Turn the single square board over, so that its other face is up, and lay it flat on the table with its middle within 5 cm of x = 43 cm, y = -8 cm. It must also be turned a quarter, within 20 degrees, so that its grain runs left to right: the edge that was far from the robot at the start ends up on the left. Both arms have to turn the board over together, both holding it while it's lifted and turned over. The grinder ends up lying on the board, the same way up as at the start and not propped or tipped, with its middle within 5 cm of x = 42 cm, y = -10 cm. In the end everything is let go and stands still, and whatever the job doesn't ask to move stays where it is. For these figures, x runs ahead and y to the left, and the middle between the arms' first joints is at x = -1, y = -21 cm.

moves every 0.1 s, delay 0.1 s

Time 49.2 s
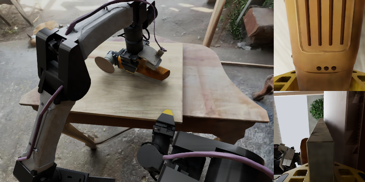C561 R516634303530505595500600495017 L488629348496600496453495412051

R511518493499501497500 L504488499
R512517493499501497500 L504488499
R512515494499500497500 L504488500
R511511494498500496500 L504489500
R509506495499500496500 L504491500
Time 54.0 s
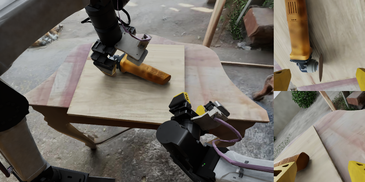C561 R532617305528526592572558462066 L478598331504600506453507412084

R499511498489496494500 L492545497490501507500
R499512497489496494500 L492545496490501507500
R499512497489496494500 L494545499490501507500
R499511497490496494500 L496546500490501507500
R501511497491497494500 L497547501490501507500
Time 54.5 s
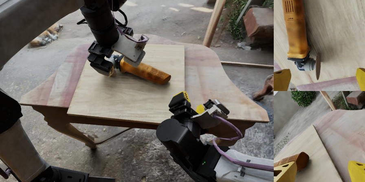C561 R532617306527527592573557462066 L477597330504600506453507412084

R503512495491498494500 L497547501490501507500
R505513495492499493500 L497547501490501507500
R506511495493500493500 L497544501491501507500
R506509495495500494500 L499538502492501506500
R505507496496500495500 L500532502493500505500
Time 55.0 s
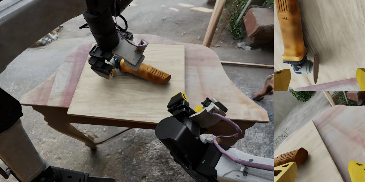C561 R531618305525532591575553460066 L476602329502600503453504412084

R504504498498500497500 L500522501495500504500
R503502499 L499512500497500503500
L499505499
L499501499
L499501499
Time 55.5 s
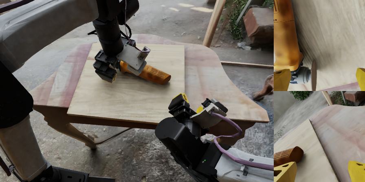C561 R532620305526534590576550459066 L476609330499600499452498412084

L499501499
hold
hold
hold
hold
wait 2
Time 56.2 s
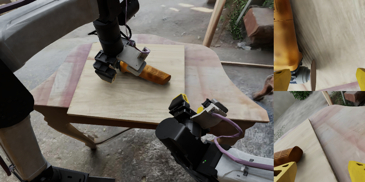C561 R532620305527534590577550459066 L475609330498600498452497412084

hold
hold
hold
hold
hold
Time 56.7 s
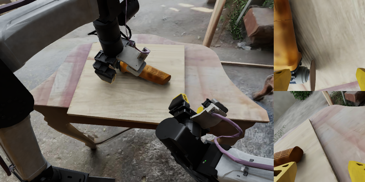C561 R532620305526533591576550459066 L475609330498600498452497412084

hold
hold
hold
hold
hold
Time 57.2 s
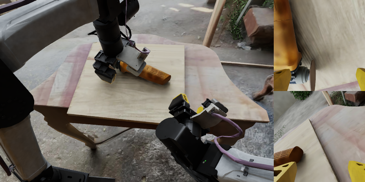C561 R532620305526533591576550459066 L475609330498600498452497412084

hold
hold
hold
hold
hold
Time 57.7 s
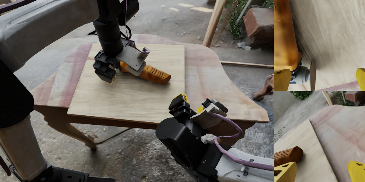C561 R532620305526533591576550459066 L475609330498600498452497412084

done
